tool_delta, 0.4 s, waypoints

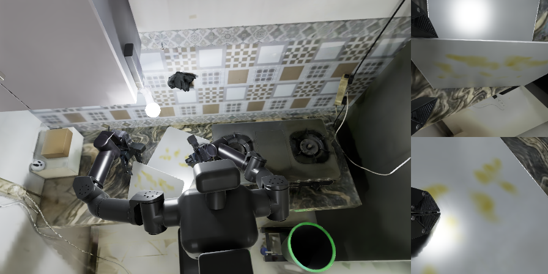R -146 1479 604, -49 86 13, 74 33 58, 0. L -419 1289 476, 14 91 -40, -38 -33 -87, 84. Camera 1501, -1 88 47, 100 2 0

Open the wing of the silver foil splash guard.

R494508502498499500500 L488580490519528507454
